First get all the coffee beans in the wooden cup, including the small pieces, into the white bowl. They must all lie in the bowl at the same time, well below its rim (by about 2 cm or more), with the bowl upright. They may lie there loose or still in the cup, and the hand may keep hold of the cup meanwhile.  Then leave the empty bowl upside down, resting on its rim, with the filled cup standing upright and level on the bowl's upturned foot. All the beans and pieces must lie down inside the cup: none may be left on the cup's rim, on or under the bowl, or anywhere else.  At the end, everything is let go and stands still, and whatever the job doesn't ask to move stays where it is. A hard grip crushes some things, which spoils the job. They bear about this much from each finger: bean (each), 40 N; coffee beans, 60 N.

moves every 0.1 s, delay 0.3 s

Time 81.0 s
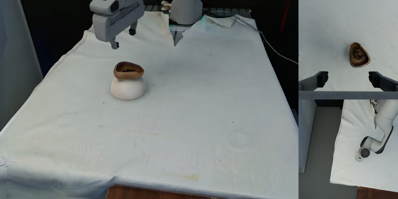C537 R477590443505600507447509415078e518474528

hold
hold
hold
hold
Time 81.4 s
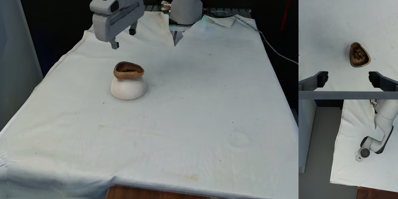C537 R477590443506600507447509415078e518474528

done
